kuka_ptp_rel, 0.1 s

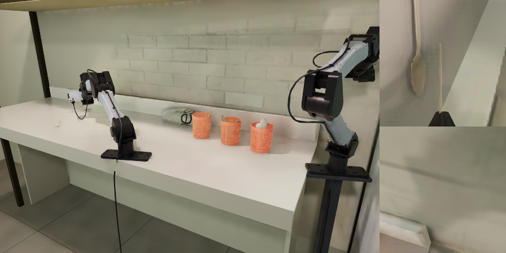R joints -42 40 66 -66 -35 -25, 193 -447 306, 85 -1 -53, -2 -100 -1, 98. L joints 42 154 134 -9 0 -90, 535 885 92, 65 60 -47, 36 31 88, 0. Camera -943 -29 478, 93 16 -33, 17 -99 -1

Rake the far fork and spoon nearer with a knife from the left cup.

R: GRIP(98.2)
L: PTP_REL {A1 -0.04, A2 -0.60, A3 -1.52, A4 0.08, A5 -0.06, A6 -0.12}
L: GRIP(0.0)
